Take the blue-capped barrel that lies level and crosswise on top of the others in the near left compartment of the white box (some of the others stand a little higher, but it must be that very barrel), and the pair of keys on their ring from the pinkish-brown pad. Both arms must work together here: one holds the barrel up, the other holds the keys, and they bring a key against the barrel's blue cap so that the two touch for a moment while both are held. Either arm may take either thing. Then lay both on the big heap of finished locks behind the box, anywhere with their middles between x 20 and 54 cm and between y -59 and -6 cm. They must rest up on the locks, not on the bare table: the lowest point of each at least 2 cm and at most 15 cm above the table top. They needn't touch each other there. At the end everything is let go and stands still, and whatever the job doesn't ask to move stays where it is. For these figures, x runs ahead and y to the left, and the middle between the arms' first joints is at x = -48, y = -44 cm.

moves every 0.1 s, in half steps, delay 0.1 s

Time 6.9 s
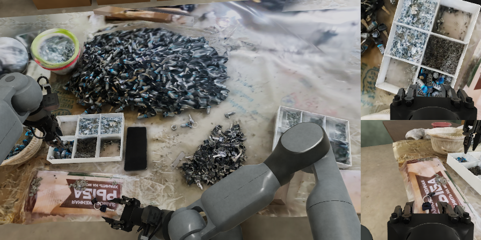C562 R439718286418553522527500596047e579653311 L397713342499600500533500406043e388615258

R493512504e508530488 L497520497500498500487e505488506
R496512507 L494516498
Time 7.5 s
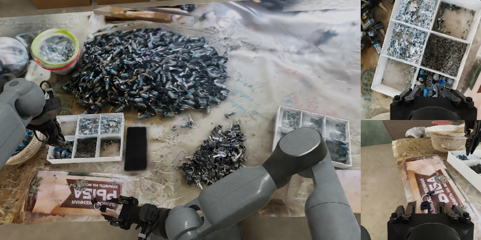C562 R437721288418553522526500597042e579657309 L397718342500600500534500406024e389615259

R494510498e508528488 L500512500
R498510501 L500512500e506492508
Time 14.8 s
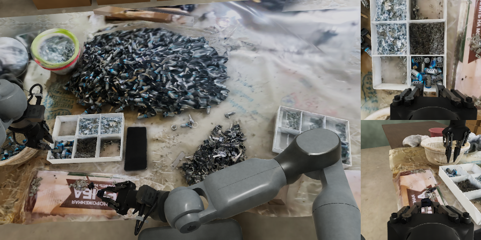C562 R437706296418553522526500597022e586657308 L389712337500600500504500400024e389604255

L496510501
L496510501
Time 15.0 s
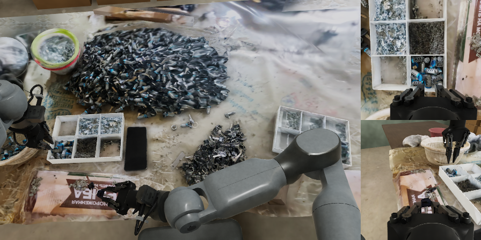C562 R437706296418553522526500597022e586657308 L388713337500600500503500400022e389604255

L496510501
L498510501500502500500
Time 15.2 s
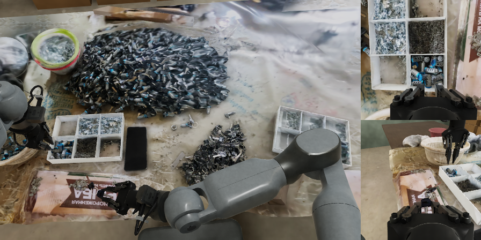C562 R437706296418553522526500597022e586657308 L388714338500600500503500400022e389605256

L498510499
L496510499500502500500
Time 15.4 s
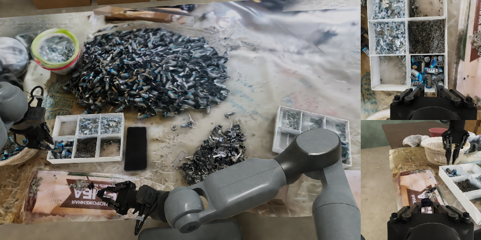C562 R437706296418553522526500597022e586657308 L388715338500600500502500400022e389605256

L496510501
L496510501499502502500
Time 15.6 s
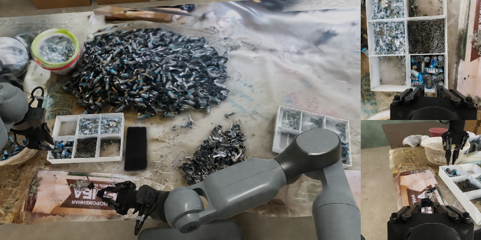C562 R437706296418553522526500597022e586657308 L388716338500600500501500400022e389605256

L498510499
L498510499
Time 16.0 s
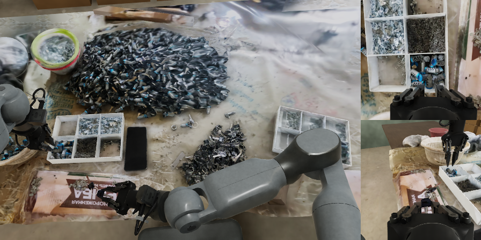C562 R437706296418553522526500597022e586657308 L387717338499600500501500400022e389606257

L498510499
L498508499
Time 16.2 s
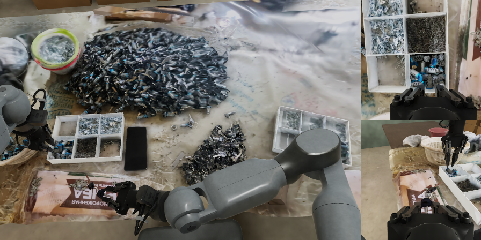C562 R437706296418553522526500597022e586657308 L387718338499600500501500400022e389606257

L498510499
L498510499
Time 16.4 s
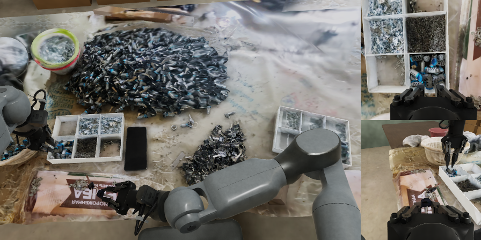C562 R437706296418553522526500597022e586657308 L387719338499600500501500400022e389607258

L498512499
L500510500
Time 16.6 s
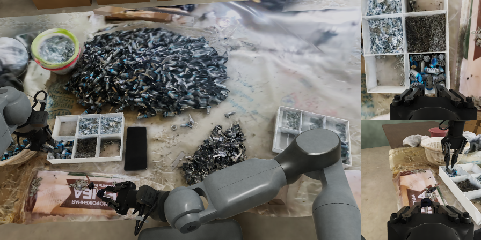C562 R437706296418553522526500597022e586657308 L387720338499600500501500400022e389607258

L500510500
L500510500
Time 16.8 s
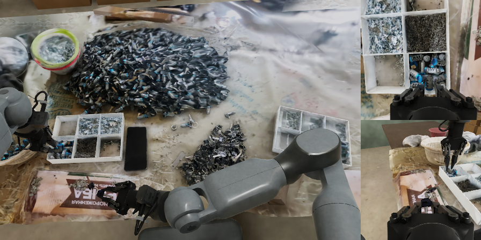C562 R437706296418553522526500597022e586657308 L387721338499600500501500400022e389607258

L500510500
L500510500
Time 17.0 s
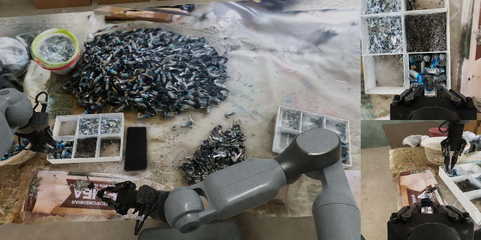C562 R437706296418553522526500597022e586657308 L387722338499600500501500400022e389608258

L500510500
L500510500
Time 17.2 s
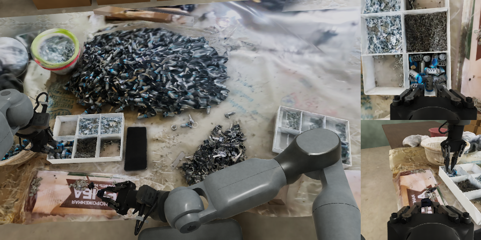C562 R437706296418553522526500597022e586657308 L387723338499600500501500400022e389608259

L500508500
L500510500
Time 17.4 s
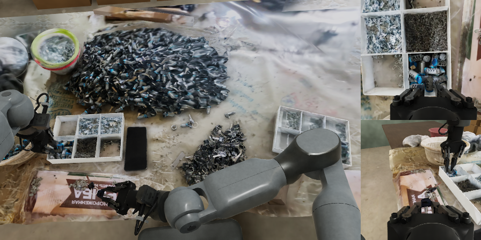C562 R437706296418553522526500597022e586657308 L387724338499600500501500400022e390609259

L500510500
L500508500
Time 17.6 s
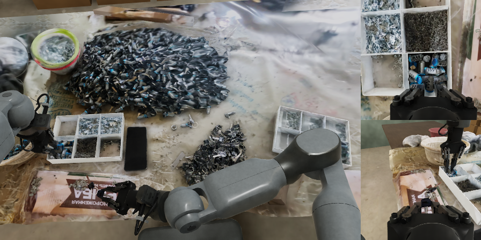C562 R437706296418553522526500597022e586657308 L387725338499600500501500400022e390609259

hold
hold
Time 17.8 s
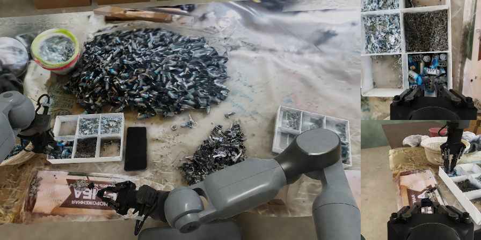C562 R437706296418553522526500597022e586657308 L387725338499600500501500400022e390609259

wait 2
L499502496
L500500494
L500500494500502500478
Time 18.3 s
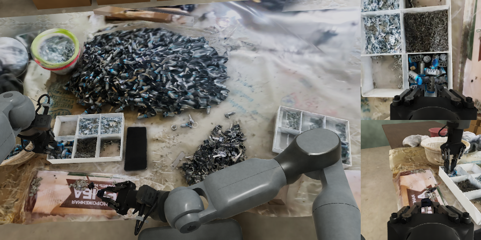C562 R437706296418553522526500597022e586657308 L387725338499600500500500400022e390609259

L499500496500502500478
L501500498500500500486
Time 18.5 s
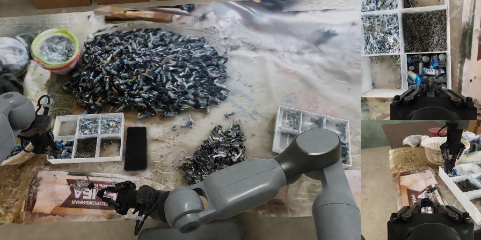C562 R437706296418553522526500597022e586657308 L387725337499600500500500400015e389609259

L501500498500500500486
L501500498500500500486
L499482498
L498462499
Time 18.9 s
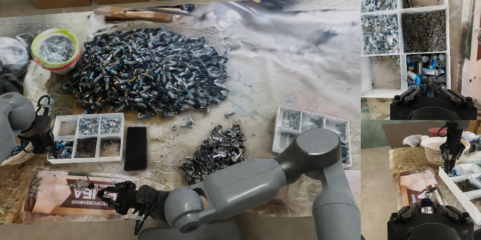C562 R437706296418553522526500597022e586657308 L387725337499600500500500400015e389609259

L499434502
L499418502
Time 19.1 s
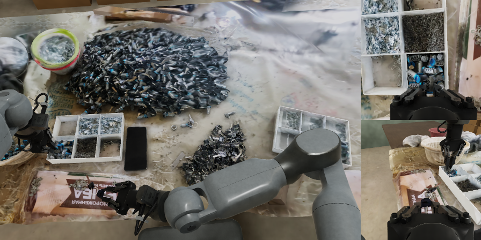C562 R437706296418553522526500597022e586657308 L387720337499600500500500400014e389607257

L501416504
L501422502
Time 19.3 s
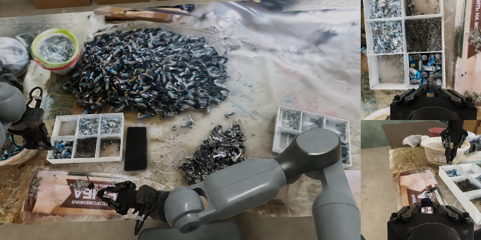C562 R437706296418553522526500597022e586657308 L387712337499600500500500400014e388604255

L501454502
L501484504
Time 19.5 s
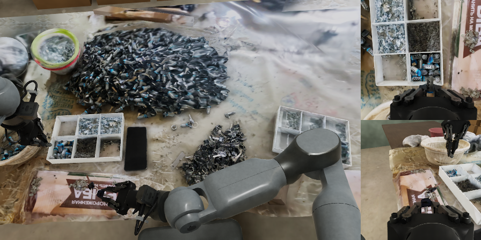C562 R437706296418553522526500597022e586657308 L387705337499600500500500400014e388602253

hold
hold
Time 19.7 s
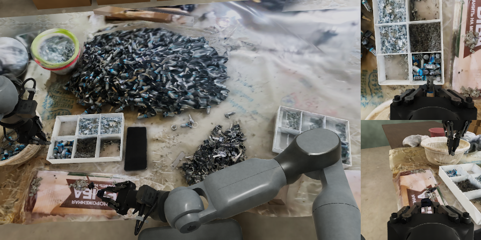C562 R437706296418553522526500597022e586657308 L387704337499600501500501400014e388601253

L505500504501498498490e500500500
L516500517504496495490e503500505
L533496539509492490490e507498512
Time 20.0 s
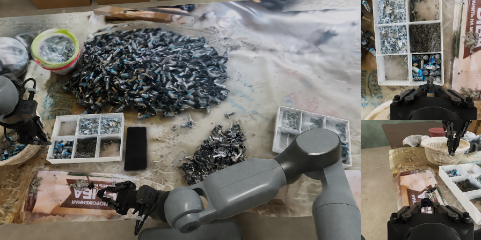C562 R437706296418553522526500597022e586657308 L388704338501600501501501400014e388602253

L547494560514486487490e511496520
L559490575519482485490e516496525
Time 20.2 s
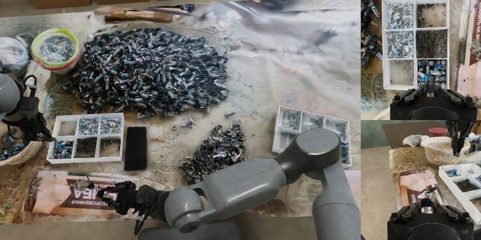C562 R437706296418553522526500597022e586657308 L392704342505600505505505400014e389601255

L568488588522480481490e518498530
L573482600523476479490e520498537
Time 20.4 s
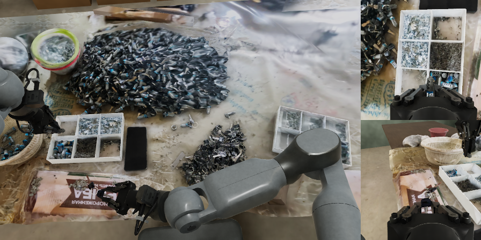C562 R437706296418553522526500597022e586657308 L399703350511599513512511401014e391601257

L575478609523470478490e525500543
L577474616524468476490e528502546
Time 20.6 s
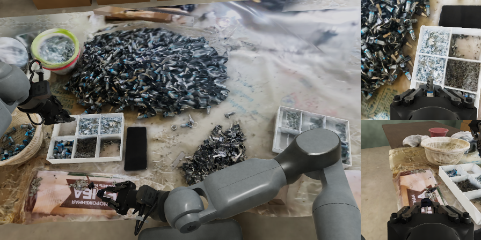C562 R437706296418553522526500597022e586657308 L407701361517596522523518404014e393601261

L573474615521466477490e530504546
L569474614519462476490e534506549
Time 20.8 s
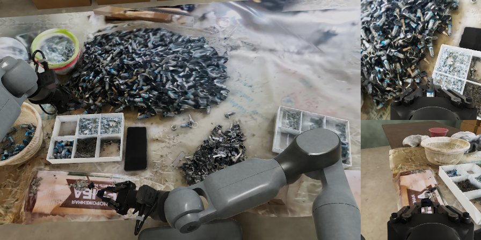C562 R437706296418553522526500597022e586657308 L415699373522592533537523410014e396601265

L566474609517460476490e536508548
L558478600513460477490e536510548
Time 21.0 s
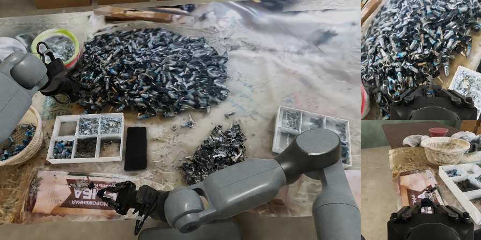C562 R437706296418553522526500597022e586657308 L422696384525587542552525418014e399602270

L554482593509462478490e539514547
L549488583506462481490e539514545
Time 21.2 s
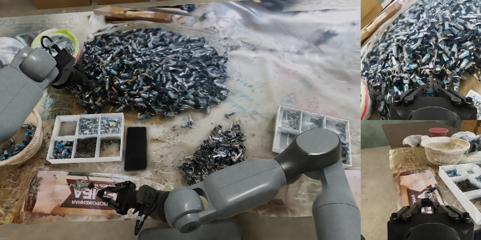C562 R437706296418553522526500597022e586657308 L429694394526583549565523428014e403603275

L545494569503462482490e538514540
L545502555499464483490e537514538
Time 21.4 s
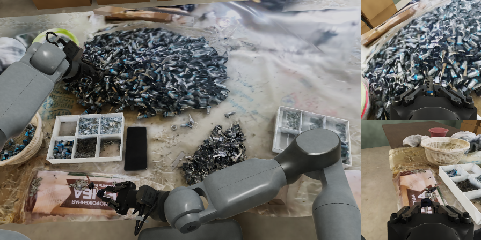C562 R437706296418553522526500597022e586657308 L433693402524580554577518438014e407604279

L542508543496468484490e536516535
L540512534496472486490e533516530
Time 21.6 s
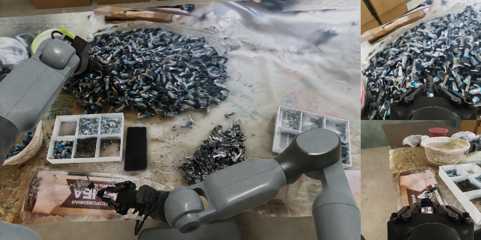C562 R437706296418553522526500597022e586657308 L438693407522579557585513449014e410605283

L535514525493476488490e530514527
L530516517493480490490e527514522
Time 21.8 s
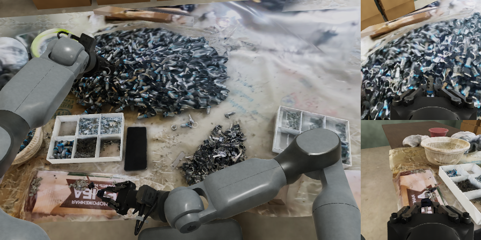C562 R437706296418553522526500597022e586657308 L442695410521580557590507457014e413607286

L523512513494484492490e522510519
L519510507495490494490e517508513
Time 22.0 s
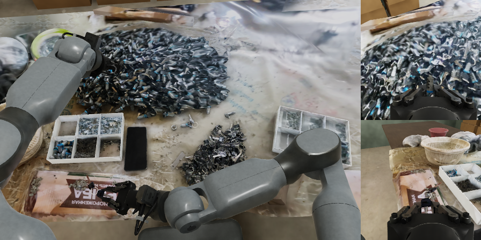C562 R437706296418553522526500597022e586657308 L445696411520580556593503463014e416608288

L511504505497494497490e510504507
L505502504e505502504
